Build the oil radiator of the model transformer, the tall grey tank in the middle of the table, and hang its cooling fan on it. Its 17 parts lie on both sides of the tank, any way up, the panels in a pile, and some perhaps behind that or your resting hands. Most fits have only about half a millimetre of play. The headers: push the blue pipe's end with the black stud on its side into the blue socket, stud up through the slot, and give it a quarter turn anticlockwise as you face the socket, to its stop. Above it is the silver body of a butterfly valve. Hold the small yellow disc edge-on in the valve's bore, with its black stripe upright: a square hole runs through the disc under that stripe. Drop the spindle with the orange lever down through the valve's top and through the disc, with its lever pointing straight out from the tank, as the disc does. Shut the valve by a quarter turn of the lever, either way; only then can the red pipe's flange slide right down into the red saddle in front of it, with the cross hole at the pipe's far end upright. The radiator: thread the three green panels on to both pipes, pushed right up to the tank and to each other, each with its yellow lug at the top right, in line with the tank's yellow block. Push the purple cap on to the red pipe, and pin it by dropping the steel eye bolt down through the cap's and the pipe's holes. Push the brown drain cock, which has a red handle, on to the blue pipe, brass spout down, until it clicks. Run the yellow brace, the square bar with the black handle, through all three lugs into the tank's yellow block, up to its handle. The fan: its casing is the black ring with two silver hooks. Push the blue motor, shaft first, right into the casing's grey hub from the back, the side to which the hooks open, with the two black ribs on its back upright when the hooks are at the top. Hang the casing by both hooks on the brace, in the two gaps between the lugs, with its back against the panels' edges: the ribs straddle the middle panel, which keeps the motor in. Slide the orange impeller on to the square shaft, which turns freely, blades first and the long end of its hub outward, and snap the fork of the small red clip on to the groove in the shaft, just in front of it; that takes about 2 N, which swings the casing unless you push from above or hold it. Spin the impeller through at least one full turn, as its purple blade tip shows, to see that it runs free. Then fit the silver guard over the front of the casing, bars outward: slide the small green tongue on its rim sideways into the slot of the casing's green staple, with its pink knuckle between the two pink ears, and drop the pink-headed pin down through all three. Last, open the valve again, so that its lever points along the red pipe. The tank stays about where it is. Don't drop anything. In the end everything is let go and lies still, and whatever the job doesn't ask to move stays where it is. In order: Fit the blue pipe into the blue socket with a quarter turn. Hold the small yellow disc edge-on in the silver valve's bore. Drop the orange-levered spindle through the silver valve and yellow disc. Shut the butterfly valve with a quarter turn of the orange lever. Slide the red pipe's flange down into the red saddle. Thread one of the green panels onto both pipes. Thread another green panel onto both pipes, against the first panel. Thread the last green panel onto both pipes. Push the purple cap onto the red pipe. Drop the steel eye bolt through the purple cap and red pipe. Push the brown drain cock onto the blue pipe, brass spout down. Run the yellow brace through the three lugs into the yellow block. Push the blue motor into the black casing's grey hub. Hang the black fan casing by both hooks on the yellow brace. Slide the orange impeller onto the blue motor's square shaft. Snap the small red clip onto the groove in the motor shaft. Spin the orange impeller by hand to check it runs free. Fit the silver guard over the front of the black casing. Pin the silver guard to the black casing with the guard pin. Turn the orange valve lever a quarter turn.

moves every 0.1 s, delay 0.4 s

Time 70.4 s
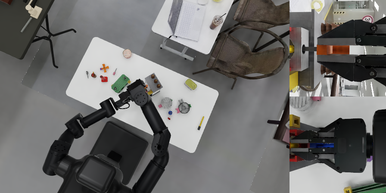C585 R494783291516598510449500586010e518717207 L499799294586499551551500414010e380784221

R500508499499501500491
R500508499
R500508499
R500508499
R499507499
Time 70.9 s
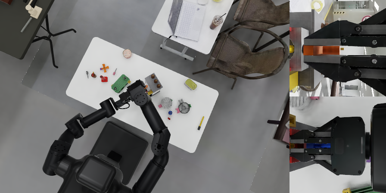C585 R494786291516598510450500586010e517718207 L499799294586499551551500414010e380784221

R499506499500499499491
R500505499
R500503499e500506500
hold
hold
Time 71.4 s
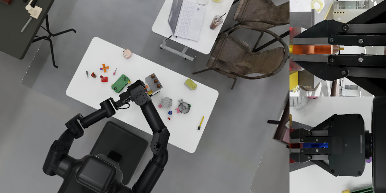C585 R494789291516598509450500587010e517720207 L499799294586499551551500414010e380784221

hold
hold
R500501499499500500526 L500500500501500500514
R499501499499500500526
R499500500500500500520
